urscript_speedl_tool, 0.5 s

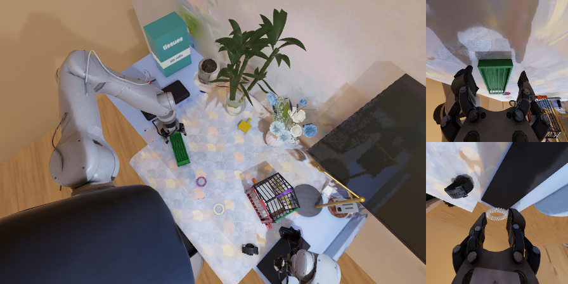R 262 919 -148, -13 99 -11, 97 10 -23, 44. L -189 997 415, 9 97 -22, 94 -1 33, 90. Camera 1020, 0 93 36, 100 0 0

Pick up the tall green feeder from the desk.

speedl(in_tool([-0.031, -0.089, -0.075, -0.04, 0.26, -0.42]), a=5) # right
rq_move(190) # right
speedl(in_tool([0.000, -0.001, 0.012, 0.00, 0.01, -0.01]), a=5) # left
rq_move(145) # left
